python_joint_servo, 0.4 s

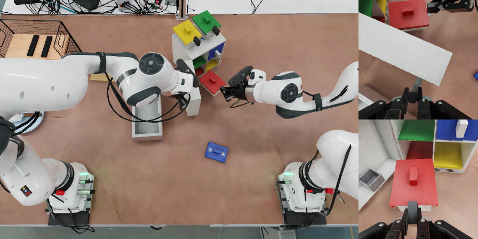R joints -61 70 79 -150 -129 138 69, 402 -194 112, 45 46 -76, 68 -73 -4, 17. L joints -48 4 -11 -132 5 153 -7, 319 22 207, 17 -24 -96, -82 -57 0, 18. Camera -90 27 1044, 34 0 -94, 0 -100 0
right.servo_j([-1.063, 1.220, 1.383, -2.618, -2.243, 2.413, 1.210])
right.gripper.move(0.017)
left.servo_j([-0.844, 0.075, -0.187, -2.305, 0.082, 2.669, -0.121])
left.gripper.move(0.018)

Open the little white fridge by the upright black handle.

right.servo_j([-1.015, 1.221, 1.354, -2.570, -2.247, 2.437, 1.155])
right.gripper.move(0.000)
left.gripper.move(0.000)
